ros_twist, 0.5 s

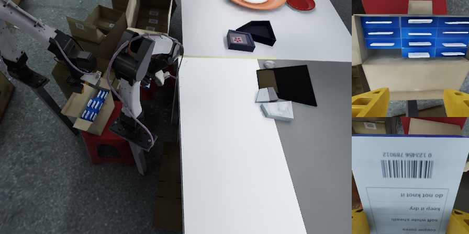R 232 -206 107, -22 65 -73, -93 -36 -4, 66. L 79 12 36, -6 -8 -100, -97 -24 8, 51. Camera -275 -604 865, 46 17 -87, 47 -88 7

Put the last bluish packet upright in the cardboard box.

right_twist: {linear: {x: -0.005, y: 0.008, z: 0.000}, angular: {x: 0.02, y: 0.03, z: -0.01}}
right_gripper: {position: 0.061}
left_twist: {linear: {x: 0.096, y: -0.057, z: 0.228}, angular: {x: -0.61, y: -0.23, z: 0.10}}
left_gripper: {position: 0.062}
